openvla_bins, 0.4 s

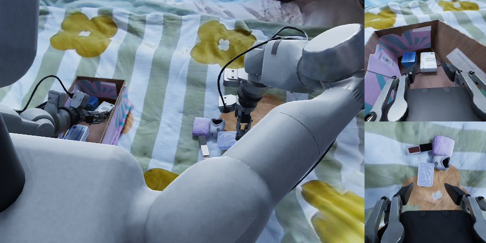R 166 18 1172, -7 52 85, 3 -85 52, 82. L -275 -35 1296, 37 -14 92, 90 30 -32, 62. Camera 1006, 1 -66 -75

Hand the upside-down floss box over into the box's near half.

128 139 136 130 142 130 210 128 128 128 128 128 128 157
